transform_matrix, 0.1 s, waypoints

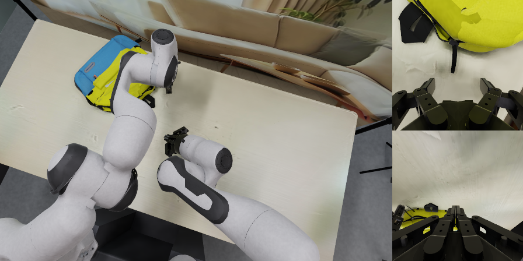R 474 -21 109, 18 65 -74, -96 27 0, 1. L 731 68 35, -2 5 -100, 94 34 0, 78. Camera 324 -178 1003, 23 7 -97, 28 -96 0
right matrix: -0.201 -0.964 0.176 0.474 -0.714 0.267 0.647 -0.021 -0.671 0.004 -0.742 0.109; gripper: 0.001
left matrix: -0.340 0.940 -0.021 0.731 0.939 0.340 0.047 0.068 0.051 -0.004 -0.999 0.035; gripper: 0.078

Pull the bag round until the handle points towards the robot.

right matrix: -0.202 -0.964 0.175 0.474 -0.717 0.267 0.644 -0.021 -0.667 0.004 -0.745 0.109; gripper: 0.000
left matrix: -0.355 0.935 -0.020 0.731 0.934 0.355 0.043 0.070 0.048 -0.003 -0.999 0.036; gripper: 0.077
